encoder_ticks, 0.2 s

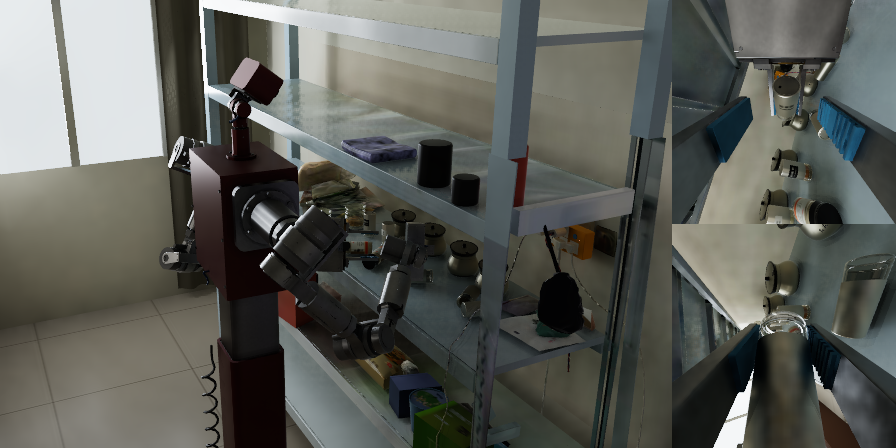R joints 134 -96 47 80 47 -44 -107, 465 49 118, 43 85 -29, -15 -25 -96, 39. L joints -64 -89 154 -120 85 32 15, 359 67 132, 89 -45 -1, -14 -26 -95, 60. Torso joints 166. Base. Camera -498 -1559 863, 39 85 -34, 91 -42 0
3569,959,2582,2958,2583,1547,827,39,1320,1035,3798,683,3020,2410,2215,60,166,0,0,2048

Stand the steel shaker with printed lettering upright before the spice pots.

3569,959,2582,2958,2583,1547,827,28,1320,1035,3798,683,3019,2410,2215,60,166,0,-10,2048
